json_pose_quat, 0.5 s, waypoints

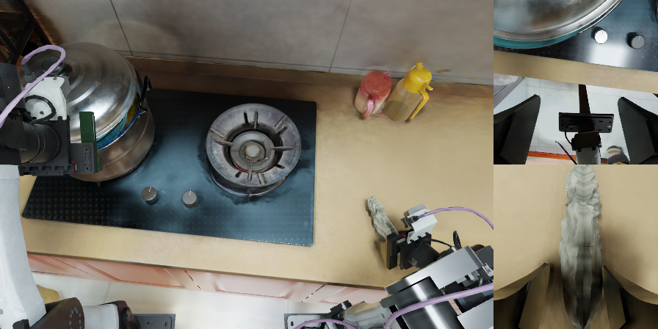R 209 -393 20, 76 35 -55, 40 -92 -2, 58. L 270 275 314, 48 -1 -88, 2 -100 2, 87. Camera -19 -36 895, 44 0 -90, 0 -100 0
{"right": {"position": [0.209, -0.393, 0.020], "rotation": [0.108, -0.862, -0.175, -0.464], "gripper": 0.058}, "left": {"position": [0.270, 0.275, 0.314], "rotation": [0.008, 0.969, 0.012, 0.247], "gripper": 0.087}}

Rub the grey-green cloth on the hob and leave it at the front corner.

{"right": {"position": [0.211, -0.395, 0.033], "rotation": [0.105, -0.855, -0.185, -0.473]}}
